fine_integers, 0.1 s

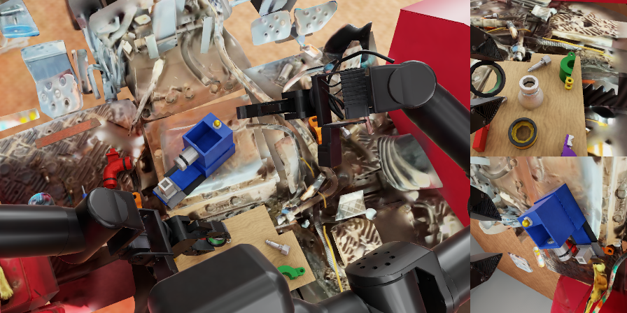R 474 -215 330, 51 62 -59, -21 76 61, 42. L 276 -64 182, -5 -63 -77, -7 77 -63, 47. Camera 7 4 1167, 41 -16 -90, -38 -93 0
47386,-21524,32976,-190,23767,9258,4217,27561,-6446,18190,658,-28884,10323,4729

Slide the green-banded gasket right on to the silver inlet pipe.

47398,-21540,32976,-196,23767,9254,4154,30837,-5664,19304,-1506,-29682,10899,260
